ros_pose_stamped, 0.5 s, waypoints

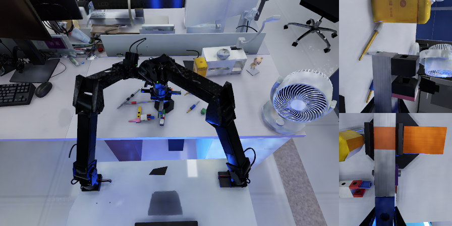R 329 4 139, 19 -1 -98, -11 -99 -1, 16. L 474 -8 127, 8 -92 -37, 1 -37 93, 20. Camera -195 -25 835, 54 0 -84, -3 -100 -1
right_pose: {position: {x: 0.3288, y: 0.0043, z: 0.1388}, orientation: {x: -0.994, y: 0.055, z: -0.097, w: 0.002}}
right_gripper: {position: 0.0160}
left_pose: {position: {x: 0.4745, y: -0.0082, z: 0.1268}, orientation: {x: 0.828, y: 0.027, z: 0.029, w: 0.560}}
left_gripper: {position: 0.0200}

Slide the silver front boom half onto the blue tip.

right_pose: {position: {x: 0.3299, y: 0.0036, z: 0.1377}, orientation: {x: -0.993, y: 0.057, z: -0.101, w: -0.003}}
right_gripper: {position: 0.0319}
left_pose: {position: {x: 0.4745, y: -0.0082, z: 0.1267}, orientation: {x: 0.828, y: 0.028, z: 0.029, w: 0.560}}
left_gripper: {position: 0.0362}
